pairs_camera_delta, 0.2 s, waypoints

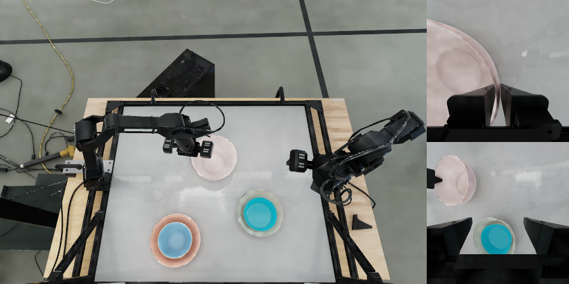R 273 72 805, -41 11 90, 90 16 39, 78. L -84 52 1005, 15 44 89, -97 -11 21, 6. Camera 1008, -1 -42 -91

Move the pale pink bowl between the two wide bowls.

R: position x=+0 y=-1 z=+0 rotation rx=-0.1 ry=+0.1 rz=+0.2 grip=+1 | L: position x=+1 y=-5 z=-55 rotation rx=+0.0 ry=+1.1 rz=+2.4 grip=-6
